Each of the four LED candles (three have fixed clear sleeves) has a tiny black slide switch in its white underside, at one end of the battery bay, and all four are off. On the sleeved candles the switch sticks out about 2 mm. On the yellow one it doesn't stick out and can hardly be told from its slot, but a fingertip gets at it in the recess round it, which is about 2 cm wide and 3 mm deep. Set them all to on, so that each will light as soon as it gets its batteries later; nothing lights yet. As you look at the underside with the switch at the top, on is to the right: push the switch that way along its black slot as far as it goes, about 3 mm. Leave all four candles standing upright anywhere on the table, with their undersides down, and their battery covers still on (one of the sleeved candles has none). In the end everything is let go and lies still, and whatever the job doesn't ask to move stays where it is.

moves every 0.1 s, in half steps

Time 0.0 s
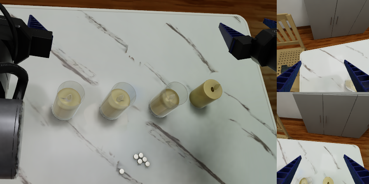C562 R593614340474556579595501530104e618612237 L487618325500558581600500499103e492613218

R496518482498500500500
R491536465496498498500
R486550453494496497500e535498443
R486550451494496497500e550494440
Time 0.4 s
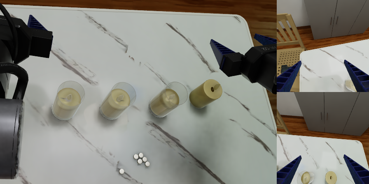C562 R591621333474558577595501531104e621612229 L487618325500558581600500499103e492613218

R488552451494496495500
R486550451494498497500
R487552449494498497500e535486447
R486550453494496499500e548482456
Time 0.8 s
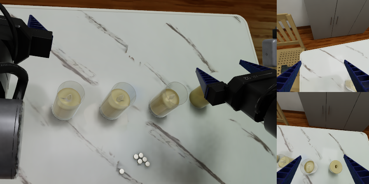C562 R588631324474562574595501533104e626611217 L487618325500558581600500499103e492613218

R486552453494494497500
R486554451494498497500
R486554451494498497500e525482462
R484554452492496497500e533480471
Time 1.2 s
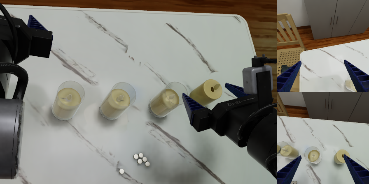C562 R586641314473565571594501534104e631607208 L487618325500558581600500499103e492613218

R486558453492496495500
R486556455494498497500
R486556457494498499500e510486475
R487550465494498497500e515488485
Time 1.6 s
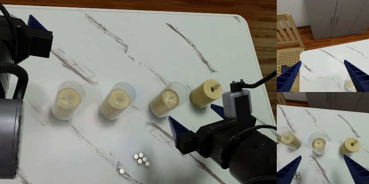C562 R583652306473568569593500536104e633605203 L487618325500558581600500499103e492613218

R489544471494496497500
R488534477
R496526482
R495522490498498498500
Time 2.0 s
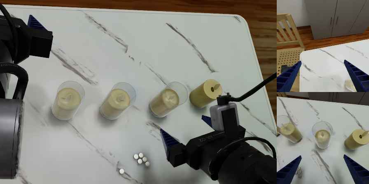C562 R581658302473569567593500537104e633603201 L487618325500558581600500499103e492613218

R494520497e509504515
R494518501e511504517
R496516502498498498500
R496514500
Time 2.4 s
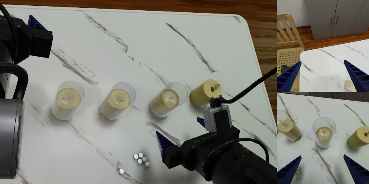C562 R580662302473570566593500538104e634604203 L487618325500558581600500499103e492613218

R494512501
R494512499
R496510502
R498506502e509502513
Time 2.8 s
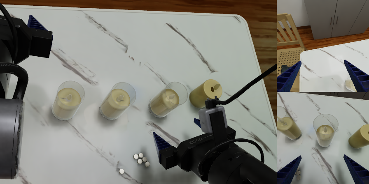C562 R580664302473570566593500538104e634604203 L487618325500558581600500499103e492613218

Re511502513
hold
hold
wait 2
R501512516
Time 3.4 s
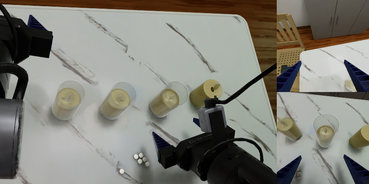C562 R579665302473570566592500538104e635605205 L487618325500558581600500499103e492613218

R499524534
R494524546
R490520545
R488516539
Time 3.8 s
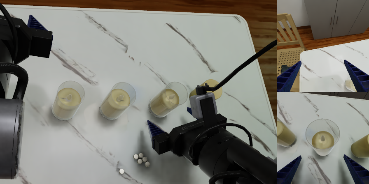C562 R578669310473571565592500538104e633608212 L487618325500558581600500499103e492613218

R491512531e500510540
R492506519e505504531
R493506515
R495506514
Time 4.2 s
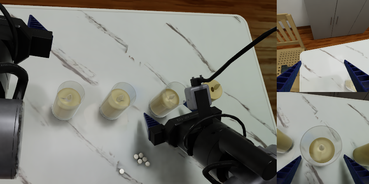C562 R577671314473571566592500538104e633609218 L487618325500558581600500499103e492613218

R495504516
R493504513
R493504513
R495502512e504502522
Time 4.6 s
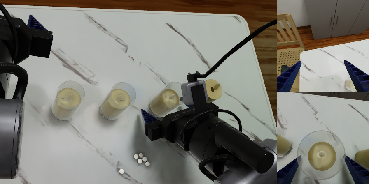C562 R576672317473571566592500538104e632609220 L487618325500558581600500499103e492613218

R495502512e506500523
R495502508
R498502504
hold
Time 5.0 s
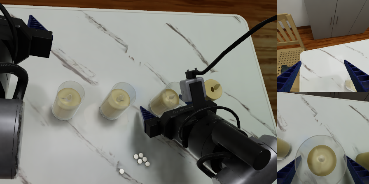C562 R575672318473571566592500538104e633609223 L487618325500558581600500499103e492613218

hold
hold
hold
R498498500498500500460 L506500499497498494500
R500500500498500500460 L514500497493494487500
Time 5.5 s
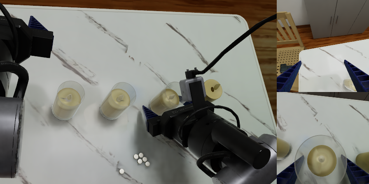C562 R575673318473571565592500538081e633609223 L488619325501560580600497501103e491613219

R500498502500500500460 L522496496490490479500e478494522
R500500500500500500460 L525496494488488475500e468492525
R500500500500500500460 L527494494488492477500
R500500500500500500460 L531496495488490475500
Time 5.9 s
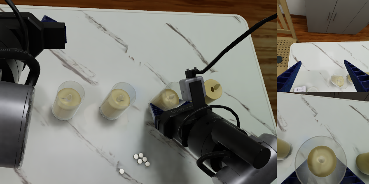C562 R575672318473571565592500538051e633609224 L493618323506566575597480510103e489612224

R500490500500500500460 L526496496488488473500e486492527
R500480500500500500460e513496509 L526496496488490473500e474490524
R498468500495502508490e523494516 L525498494486490477500
R494462501489502515490 L527496494486488475500
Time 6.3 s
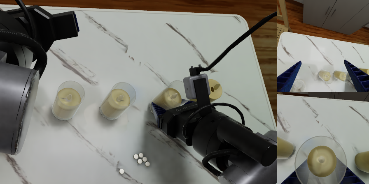C562 R575668317471572563593505537051e636608225 L499618322513571569590463521103e487611230

R493456507484504525490 L528496497488490475500e486492521
R493456509481506528490 L526496496488490475500e474490516
R493456509481508530490 L525498494486490475500
R491458509481508530490 L529498495486488475500
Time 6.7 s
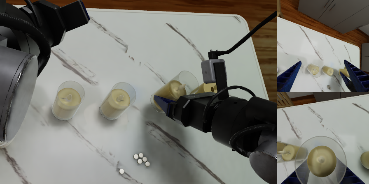C562 R572660318458573553590530531051e641606231 L504617320522574563580449532103e486610233

R491460509481508528490 L526498496486488475500e489494511
R489460511479508528490 L529498495488490473500e477492506
R485462511479506530490 L524498496488490475500
R487464511479508530490 L527498494486488475500
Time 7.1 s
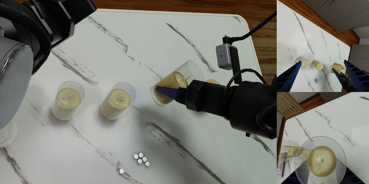C562 R569652319444570544582554520051e644604236 L510617319531575559565438544103e485609235

R487466511479508528490e495500514 L526498496486488475500e492496503
R485466511479508528490 L528498497486488473500e480496498
R483466511479508530490 L524502496488490475500
R483466511479508530490 L529502495488490475500
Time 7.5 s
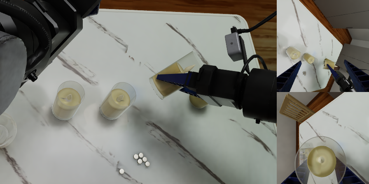C562 R565645320431562537569572506051e643605239 L516616318541573555548432555103e485609236

R481466510479508530490 L527500494486488473500
R479468510477508532490 L527500494486488473500e483498492
R479468510477506532490 L526500496486488475500e471496487
R479468510479506530490 L525506494486490477500
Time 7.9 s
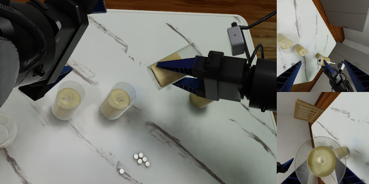C562 R560638321420550531550586490051e641605242 L522616318550569552530430565103e484609234

R479468510479508530490 L528502497486490475500
R477468508477508530490 L528502499486488473500e495502488
R477470510477508530490 L528500501486488473500e484500482
R477468510477506530490 L524506496484490474500
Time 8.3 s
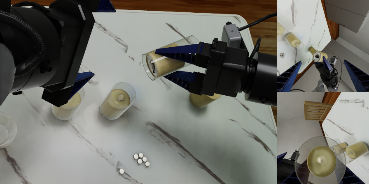C562 R555631323411537529529592474051e636607244 L528616317559564550510433573103e485610232

R477470510477506530490 L528504499486490475500
R479470510479506530490 L526504502488488475500
R486482505486504519490 L516502501491492483500e474498482
R490486505489504515490 L512504501493494487500e457494484
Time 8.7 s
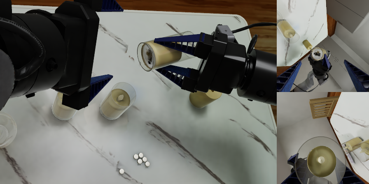C562 R552627324407524528512592462051e632608245 L532616318565558550495438578103e485611229

R488482505488504517490 L510508499493496489500
R488484505489504515490 L516506499491496487500
R490488505491502511490 L512504503493494489500
R494490503495502508490 L506502503497496492500e471494489
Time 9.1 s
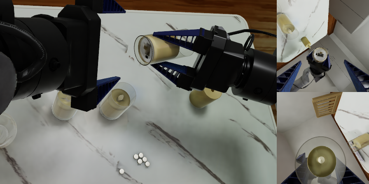C562 R549624325406518529503589455051e630609245 L535616318568554549488442581103e484611228

R494492503495502508490e508496503 L506502503497496494500e463490489
R492490503493502509490e510496503 L504508500495498493500
R492494501493502509490 L510504501497498492500
R492490501493502509490 L508504503497496492500
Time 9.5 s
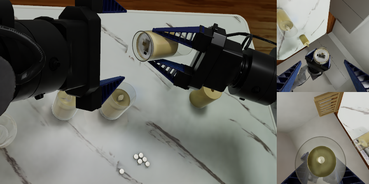C562 R548622325405513529497588452051e631608245 L536617319570552549484445582103e480610226

R496494502495502506490 L504502500496498496500e486496495
Le482494496
hold
hold
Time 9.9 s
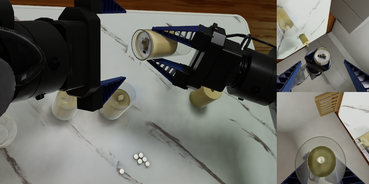C562 R548621325405512530495587451051e630609245 L536617319570552549482446582103e479609226

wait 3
R500500500508502505490 L500502504494498495500
R500498500515504507490 L497506508487496493500
R500502500515504507490 L495508514477494488500
R500500500517504508490 L494508518473494484500
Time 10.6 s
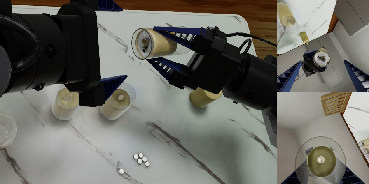C562 R548621326406504533490591461051e627610243 L536618320572553545476458588103e479609230

R500500500517506508490e501502492 L494510520471494483500e483486533
R502500498515506507490e505500492 L494512518471494485500e483484533
R500506496516504505490 L494512518471494485500
R498502498518504506490 L498510518469494483500
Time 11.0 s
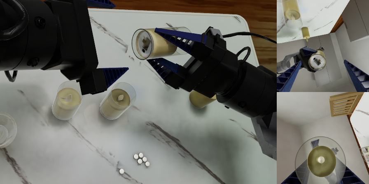C562 R548620326407494537483595474051e626610241 L536621324577553537469481593103e477606236

R500500500517504508490 L498510520471492485500
R502500500515504507490e498500502 L500510518471494485500
R502500500515506507490e504498504 L503510516471494483500
R498502498516504505490 L505510516473494484500
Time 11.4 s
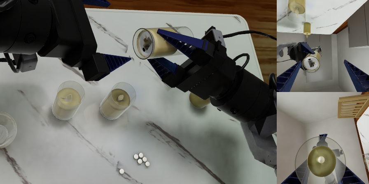C562 R548620326409484539477596487051e624611241 L536623327581551530463504593103e478604242

R498504498510502503490 L503506510483496490500
R498498500508502503490 L505504509488498495500e491490511
R500496500510502505490 L507502507490498495500e491492509
R498498500512502505490e507496513 L507506507490498495500
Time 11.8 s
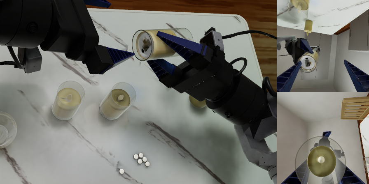C562 R548620326411478540474596494051e623611242 L537624329583549527462514591103e478602245

R500500502508502503490e515494513 L506504505492498495500
R498504498 L508502505
R498500498 L512502505
L510502503
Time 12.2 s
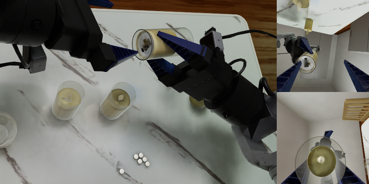C562 R548620326411477540473596496051e624611243 L539624330584548526462517591103e479602246

hold
Re510496505
Re510496505
hold
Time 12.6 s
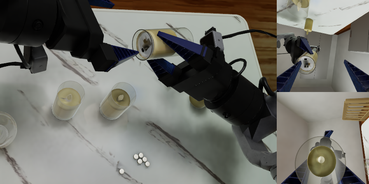C562 R548620326411477540474596496051e625610243 L539624330583549526462517591103e479602247

hold
hold
hold
hold
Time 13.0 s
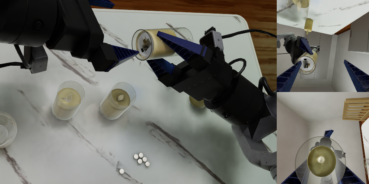C562 R548620326411477539473596496051e625610243 L539624330583549526462517591103e479602247

hold
hold
L504502502
L508502503
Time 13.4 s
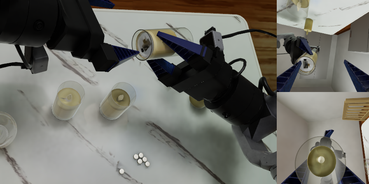C562 R548620326411477539474596496051e625610243 L539625330583549526462517591103e479602247

L512502503
L508500503
L508502503
L510502505
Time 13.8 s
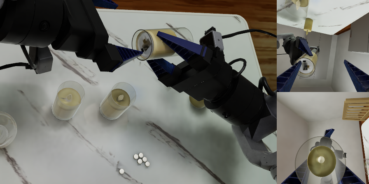C562 R548620326411477539474596496051e625610243 L541625331583549526462517591103e480602247

L512502505e493494505
L508500505e488494503
L504500500
L500500500
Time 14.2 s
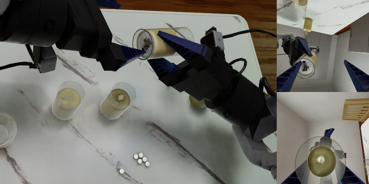C562 R548620326411477540474596496051e626610243 L542626331583549526462517591103e479602247

hold
hold
hold
L500500500500500500476
L500500500500500500476
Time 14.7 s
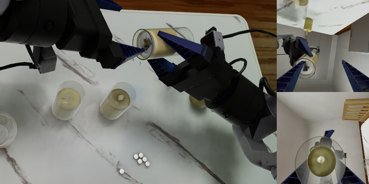C562 R548620326411477540474596496051e626610243 L543626331584549525462518591088e479601247

L500500502500500500486
R498500496 L498500504
R498500496 L497500506
R498500496 L497500506
R498498496 L497498506
R496498496 L495498506
R496498496 L495498506
R498498496 L497498506
R498498496 L497498506
R496498496 L495498506
R496498496 L495498506
R498498496 L497498506
R498498496 L497498506
